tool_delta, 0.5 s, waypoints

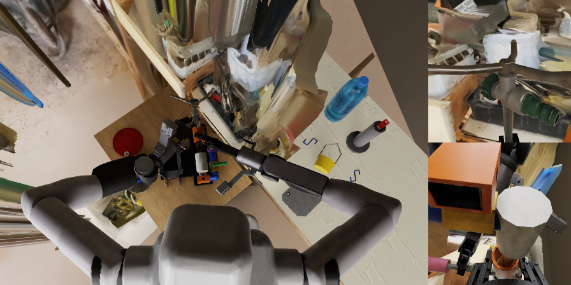R -32 1058 345, -90 4 43, -8 -99 -7, 37. L -51 1137 440, 58 26 77, 80 -1 -60, 12. Camera 1223, 1 95 30, 100 -1 0

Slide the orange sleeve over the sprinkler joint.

R482499511500501499463 L500500500500500500488
